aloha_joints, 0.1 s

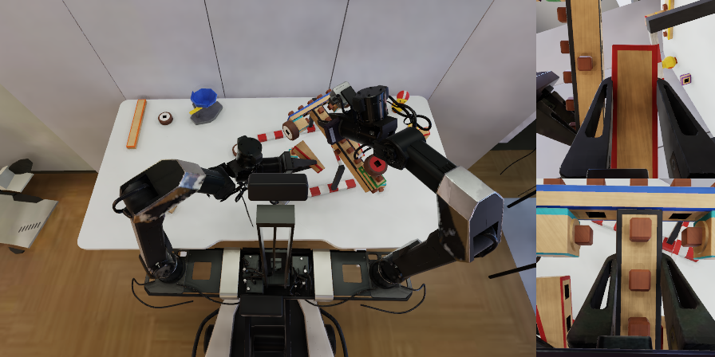R joints 31 88 -77 21 5 -4, 323 -123 264, 69 49 -54, 59 -81 2, 31. L joints -52 106 -48 -48 -26 110, 230 -84 187, 20 -97 -16, 23 21 -95, 31. Camera -173 1 859, 47 3 -88, 3 -100 -2
[-0.916, 1.857, -0.829, -0.833, -0.460, 1.917, 0.32, 0.533, 1.541, -1.344, 0.371, 0.086, -0.073, 0.32]

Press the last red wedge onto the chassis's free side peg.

[-0.987, 1.867, -1.030, -0.672, -0.468, 1.896, 0.00, 0.533, 1.541, -1.344, 0.371, 0.086, -0.073, 0.00]
